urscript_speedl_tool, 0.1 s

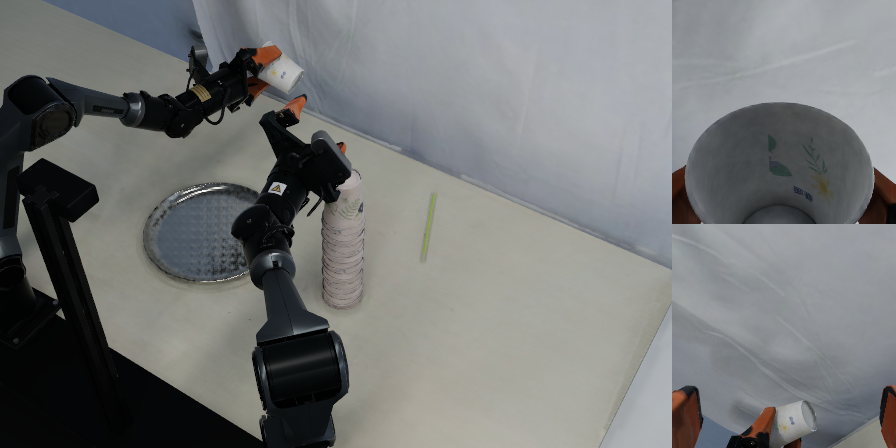R -25 830 986, 32 -3 95, 57 80 -17, 92. L -123 954 1307, 75 -2 66, 22 -93 -28, 71. Camera 1215, 0 72 69, 100 0 0

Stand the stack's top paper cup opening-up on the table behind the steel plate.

speedl(in_tool([0.007, 0.061, -0.066, 0.02, -0.04, -0.25]), a=5) # right
rq_move(19) # right
speedl(in_tool([0.035, -0.088, 0.043, 0.12, -0.06, 0.33]), a=5) # left
rq_move(102) # left
